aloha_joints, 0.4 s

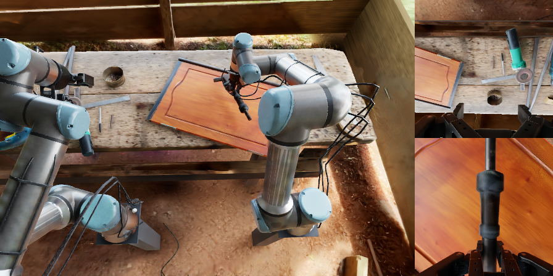R joints 97 -65 96 -120 -90 -12, 592 -155 87, -1 0 -100, -33 94 0, 25. L joints 72 -127 113 -104 -82 -15, 372 424 420, 49 0 -87, 1 100 0, 88. Camera -194 25 1074, 47 -3 -88, -4 -100 1
[1.264, -2.219, 1.970, -1.815, -1.424, -0.256, 1.00, 1.692, -1.137, 1.674, -2.100, -1.574, -0.213, 0.29]

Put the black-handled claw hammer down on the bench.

[1.264, -2.219, 1.970, -1.815, -1.424, -0.256, 1.00, 1.672, -1.110, 1.628, -2.086, -1.573, -0.285, 0.00]
